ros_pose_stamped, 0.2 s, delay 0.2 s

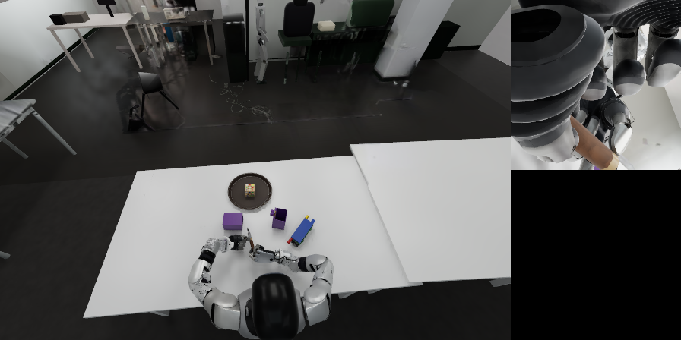R 274 49 49, 75 51 -42, 36 -85 -40, 14, tips -5 -86 129, -7 -113 129, 4 -79 86, 19 -84 84, 33 -87 74. L 321 67 57, 1 -100 0, 39 1 -92, 23, tips -11 78 134, -13 114 133, -1 79 85, 14 83 83, 28 83 77. Camera -73 42 1062, 64 -2 -77, -6 -100 -2
right_pose: {position: {x: 0.2742, y: 0.0485, z: 0.0494}, orientation: {x: -0.840, y: -0.062, z: -0.467, w: 0.270}}
right_gripper: {position: 0.0139}
right_thumb: {thumb_x: -0.0052, thumb_y: -0.0857, thumb_z: 0.1288}
right_index: {index_x: -0.0070, index_y: -0.1127, index_z: 0.1288}
right_middle: {middle_x: 0.0038, middle_y: -0.0794, middle_z: 0.0859}
right_ring: {ring_x: 0.0186, ring_y: -0.0836, ring_z: 0.0837}
right_little: {little_x: 0.0333, little_y: -0.0874, little_z: 0.0737}
left_pose: {position: {x: 0.3210, y: 0.0672, z: 0.0573}, orientation: {x: 0.138, y: 0.694, z: -0.692, w: 0.144}}
left_gripper: {position: 0.0231}
left_thumb: {thumb_x: -0.0112, thumb_y: 0.0781, thumb_z: 0.1339}
left_index: {index_x: -0.0133, index_y: 0.1143, index_z: 0.1335}
left_middle: {middle_x: -0.0010, middle_y: 0.0792, middle_z: 0.0851}
left_ring: {ring_x: 0.0139, ring_y: 0.0826, ring_z: 0.0832}
left_little: {little_x: 0.0283, little_y: 0.0828, little_z: 0.0767}

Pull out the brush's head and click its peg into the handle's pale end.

right_pose: {position: {x: 0.2700, y: 0.0486, z: 0.0455}, orientation: {x: -0.842, y: -0.074, z: -0.461, w: 0.271}}
right_gripper: {position: 0.0000}
right_thumb: {thumb_x: -0.0052, thumb_y: -0.0855, thumb_z: 0.1289}
right_index: {index_x: -0.0069, index_y: -0.1125, index_z: 0.1287}
right_middle: {middle_x: 0.0038, middle_y: -0.0794, middle_z: 0.0860}
right_ring: {ring_x: 0.0186, ring_y: -0.0836, ring_z: 0.0839}
left_pose: {position: {x: 0.3250, y: 0.0691, z: 0.0593}, orientation: {x: 0.144, y: 0.696, z: -0.686, w: 0.157}}
left_gripper: {position: 0.0291}
